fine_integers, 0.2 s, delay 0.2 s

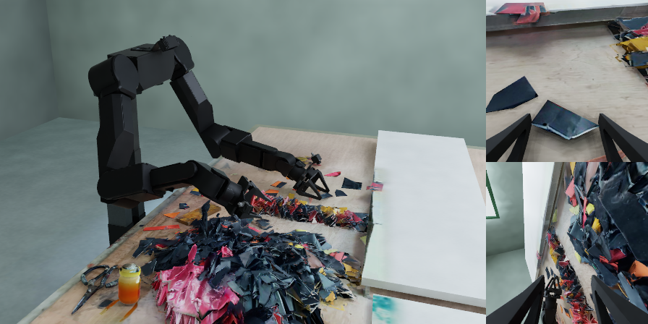R 540 -343 146, 69 49 -53, -42 -32 -85, 50. L 615 109 18, 84 -14 -52, -15 -99 2, 71. Camera 980 -1734 812, -32 88 -34, 94 34 0
54007,-34304,14585,-19510,9803,-5666,4976,61542,10917,1779,26498,-1890,14934,7105

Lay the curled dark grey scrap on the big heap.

53353,-26791,14219,-19504,8138,-5121,4987,61321,10942,5462,24814,-3850,15286,3086
